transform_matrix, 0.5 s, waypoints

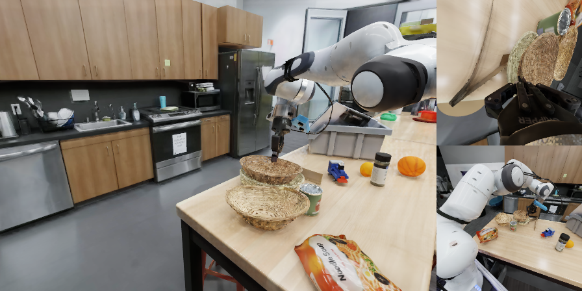R 661 -62 87, -26 40 -88, -48 74 48, 5. Camera 71 502 400, 84 -44 -31, -47 -88 0
matrix: -0.838 -0.480 -0.261 0.661 -0.546 0.737 0.398 -0.062 0.001 0.476 -0.879 0.087; gripper: 0.005

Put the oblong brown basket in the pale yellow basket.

matrix: -0.827 -0.489 -0.276 0.662 -0.562 0.720 0.407 -0.066 0.000 0.491 -0.871 0.074; gripper: 0.002
